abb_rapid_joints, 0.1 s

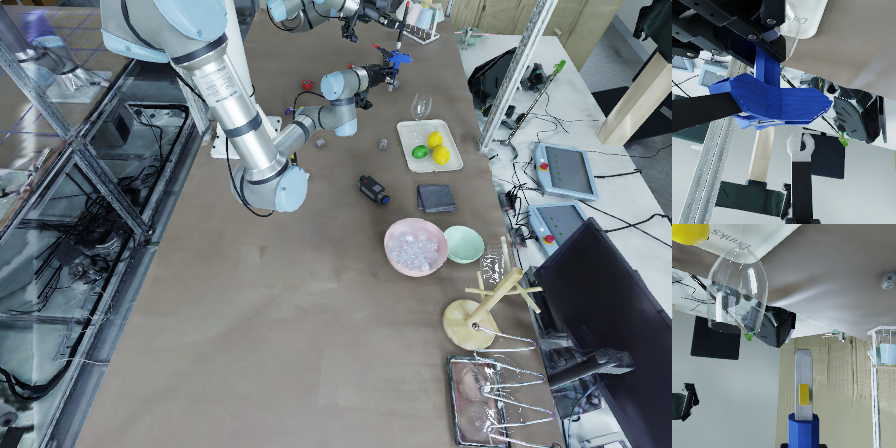R joints 31 -51 85 -14 75 -157, 579 23 313, 68 70 -23, -72 69 -4, 20. L joints -29 -145 -112 -64 -46 91, 583 77 444, 88 20 -44, -29 95 -15, 13. Camera 439 -1150 1009, -3 58 -82, 100 6 0
T_ROB_R: MoveAbsJ [30.9,-51.3,85.0,-14.0,75.5,-157.1], vmax, fine, tool0;
T_ROB_R: g_MoveTo 20.1;
T_ROB_L: MoveAbsJ [-29.0,-145.4,-111.8,-64.1,-45.9,90.7], vmax, fine, tool0;
T_ROB_L: g_MoveTo 13.2;

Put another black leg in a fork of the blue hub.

T_ROB_R: g_MoveTo 0.4;
T_ROB_L: MoveAbsJ [-28.8,-145.3,-111.4,-64.3,-46.2,90.5], vmax, fine, tool0;
T_ROB_L: g_MoveTo 0.0;
